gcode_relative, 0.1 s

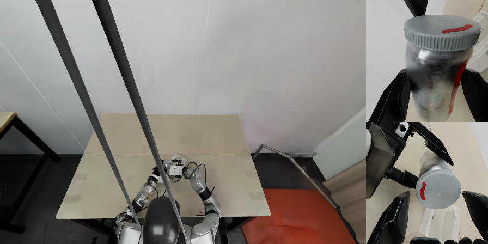R 362 12 132, 45 73 -51, 83 -14 54, 63. L 390 55 107, 90 -43 -6, -26 -44 -86, 51. Camera -79 -41 1030, 67 0 -75, 4 -100 3

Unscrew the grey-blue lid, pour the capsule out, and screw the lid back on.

T1 G91 G1 X0.6 Y-11.1 Z7.3 A0.5 B3.4 C-2.9 S63.3
T2 G91 G1 X0.7 Y0.9 Z0.2 A-0.6 B0.3 C0.0 S10.9
